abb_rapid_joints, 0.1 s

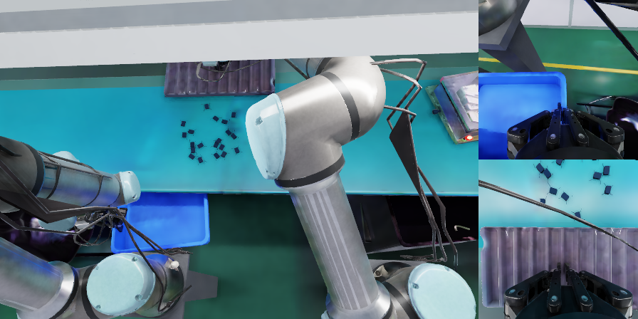R joints 117 -38 59 -116 -93 27, 679 176 49, 11 0 -99, 0 100 0, 12. L joints 106 -75 151 -145 -91 10, 161 485 -76, -33 -11 -94, -13 99 -7, 5. Camera 2 3 867, 38 10 -92, 4 -99 -9
T_ROB_R: MoveAbsJ [116.8,-38.5,59.3,-116.2,-92.6,26.9], vmax, fine, tool0;
T_ROB_R: g_MoveTo 11.9;
T_ROB_L: MoveAbsJ [106.3,-74.6,150.7,-145.5,-91.1,9.6], vmax, fine, tool0;
T_ROB_L: g_MoveTo 5.4;

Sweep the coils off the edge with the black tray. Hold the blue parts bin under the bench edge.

T_ROB_R: MoveAbsJ [116.8,-38.2,59.9,-117.1,-92.6,26.9], vmax, fine, tool0;
T_ROB_R: g_MoveTo 0.1;
T_ROB_L: MoveAbsJ [104.7,-74.9,151.5,-146.0,-91.6,8.2], vmax, fine, tool0;
T_ROB_L: g_MoveTo 0.3;
